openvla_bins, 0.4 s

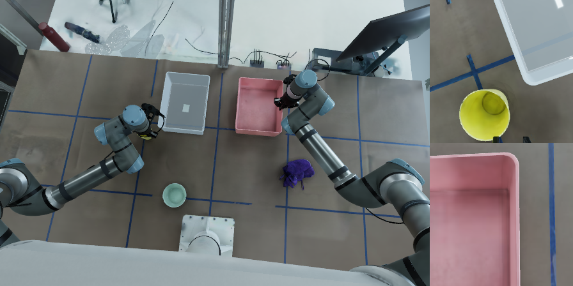R 348 -185 1282, -9 24 97, 99 12 6, 5. L -338 -48 1214, -12 19 97, 89 45 2, 29. Camera 1313, 0 -24 -97

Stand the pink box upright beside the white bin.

128 128 128 128 128 128 1 128 128 128 128 128 128 87
